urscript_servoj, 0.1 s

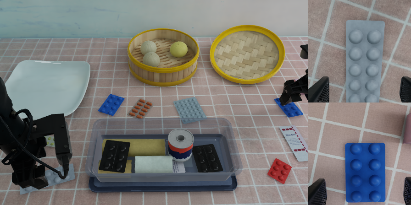R joints -10 120 -89 12 46 -28, 482 -342 50, 33 8 -94, 22 -97 0, 70. L joints -2 94 -54 -9 50 76, 290 265 48, 2 -9 -100, -95 -30 0, 63. Camera 19 40 526, 69 -2 -73, -2 -100 0
servoj([-0.1768, 2.0894, -1.5574, 0.2149, 0.7943, -0.4945]) # right
rq_move(76) # right
servoj([-0.0427, 1.6466, -0.9375, -0.1552, 0.8714, 1.3214]) # left
rq_move(93) # left

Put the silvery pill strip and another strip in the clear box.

servoj([-0.1770, 2.0930, -1.5589, 0.2153, 0.7907, -0.4962]) # right
rq_move(92) # left
